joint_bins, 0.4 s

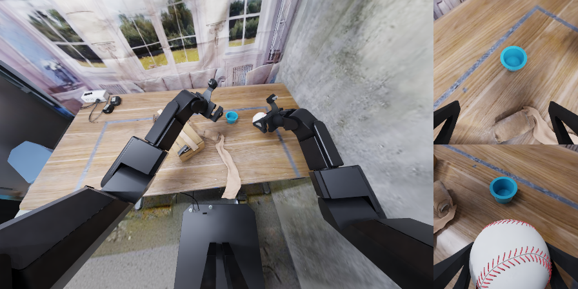R joints -19 23 10 -87 -32 31 55, 611 -185 148, 57 48 -67, 64 -77 0, 72. L joints 32 -12 -30 83 29 -13 -61, 651 39 178, 53 -47 -71, -67 -74 0, 99. Torso joints 0. Base. Camera 218 24 589, 50 0 -86, 0 -100 0

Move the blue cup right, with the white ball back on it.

110 113 138 151 144 125 120 126 128 128 128 128 128 128 128 254 128 128 128 128
